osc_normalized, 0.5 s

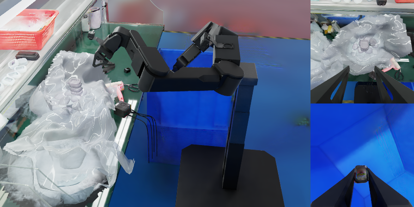R 267 -516 -166, 10 -23 -97, -53 -84 14, 30. L 571 191 360, 64 0 -77, 2 -100 1, 61. Camera 103 1563 1107, 12 -82 -56, -99 -15 0

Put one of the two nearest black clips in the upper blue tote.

[-0.007, -0.112, -0.443, -0.001, -0.170, -0.139, 0.51, 0.000, 0.000, 0.000, 0.000, 0.000, 0.000, -0.24]
